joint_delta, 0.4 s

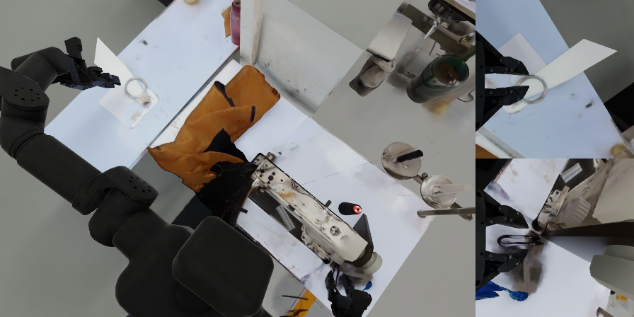R joints 55 -23 -36 -131 -7 37 45, 227 -413 31, 51 25 -82, 45 -89 0, 46. L joints -22 100 -67 -60 137 41 -8, 227 751 84, 35 7 -93, 77 -58 25, 25. Camera 169 36 1076, 15 12 -98, 65 -76 0

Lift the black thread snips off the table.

R483493522515506500490500 L500500500500500500500501
